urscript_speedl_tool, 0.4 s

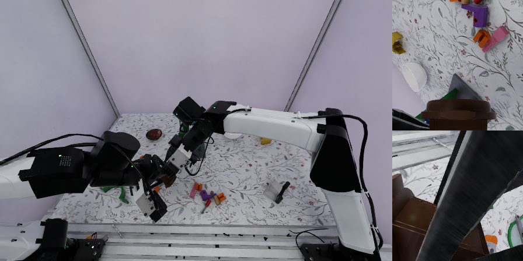R -99 408 286, -67 69 -25, -73 -57 37, 29. L -106 406 245, 60 70 38, -66 71 -25, 55. Camera 598, -1 67 74, 100 2 0

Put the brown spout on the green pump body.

speedl(in_tool([0.000, 0.000, 0.000, 0.00, 0.00, 0.00]), a=5) # right
rq_move(255) # right
speedl(in_tool([0.000, 0.000, 0.000, 0.00, 0.00, 0.00]), a=5) # left
rq_move(115) # left
